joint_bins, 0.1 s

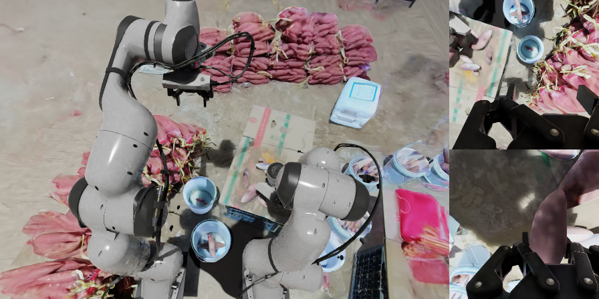R joints -16 11 -2 -150 -93 172 114, 427 -312 395, 27 -23 -93, 65 76 0, 49. L joints -4 -2 -10 -78 -2 71 -15, 473 99 918, -8 0 -100, 0 100 0, 89. Camera -106 -26 1547, 54 0 -84, 4 -100 2

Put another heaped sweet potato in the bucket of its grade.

130 127 130 128 134 124 121 27 128 128 128 128 128 128 128 255
